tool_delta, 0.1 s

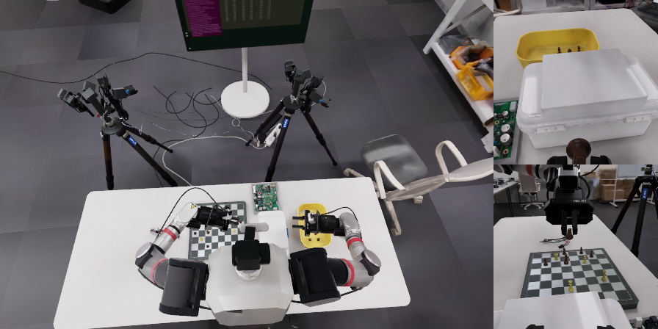R 226 1254 364, -99 12 10, 10 1 99, 30. L -62 1281 378, 92 39 -5, -6 -1 -100, 11. Camera 1497, -1 88 48, 100 1 0

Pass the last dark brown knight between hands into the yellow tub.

R503490544503511499499 L533502538500529500489
